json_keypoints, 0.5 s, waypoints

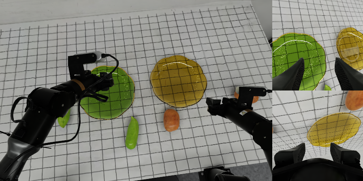R 273 -310 157, 62 8 -78, 8 98 16, 56. L 383 76 227, 53 -40 -75, -22 -92 34, 50. Camera 145 -3 751, 32 -4 -95, -13 -99 0
{"right": {"points": [199.2, -319.3, 250.9, 270.1, -347.7, 150.8, 276.4, -272.8, 163.0]}, "left": {"points": [319.4, 124.6, 316.9, 375.1, 44.1, 239.1, 390.4, 108.3, 215.2]}}

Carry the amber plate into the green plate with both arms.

{"right": {"points": [260.0, -348.8, 239.5, 315.7, -360.4, 128.8, 324.1, -297.2, 146.0]}, "left": {"points": [373.6, 53.6, 275.1, 416.1, -27.4, 191.6, 429.1, 27.4, 167.5]}}
